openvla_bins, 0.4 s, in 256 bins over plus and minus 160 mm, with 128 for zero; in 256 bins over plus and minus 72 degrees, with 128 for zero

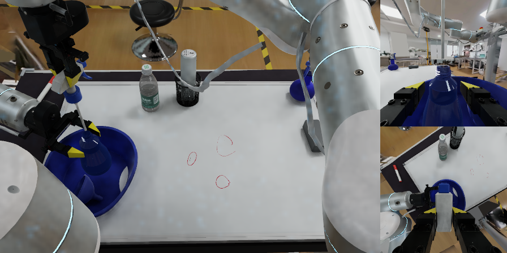R -261 -103 680, -2 63 77, 86 40 -30, 26. L -274 40 852, 91 39 -13, -38 70 -60, 73. Camera 813, 2 -64 -76

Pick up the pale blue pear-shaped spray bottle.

128 128 128 128 128 128 0 132 129 127 128 128 128 216
